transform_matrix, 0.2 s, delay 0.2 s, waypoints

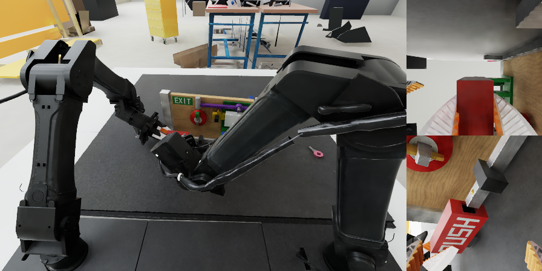R 286 49 90, 91 9 -40, -33 -43 -84, 68. L 372 130 63, -16 -87 -47, 99 -17 -2, 20. Camera -123 -2 487, 76 2 -65, 2 -100 0
right matrix: 0.245 -0.332 0.911 0.286 -0.901 -0.426 0.087 0.049 0.359 -0.842 -0.404 0.090; gripper: 0.068
left matrix: 0.060 0.985 -0.160 0.372 0.463 -0.170 -0.870 0.130 -0.884 -0.022 -0.466 0.063; gripper: 0.020

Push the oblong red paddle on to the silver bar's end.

right matrix: 0.245 -0.332 0.911 0.286 -0.903 -0.420 0.090 0.049 0.353 -0.844 -0.403 0.091; gripper: 0.069
left matrix: 0.075 0.986 -0.150 0.371 0.464 -0.168 -0.870 0.129 -0.882 -0.004 -0.470 0.063; gripper: 0.004
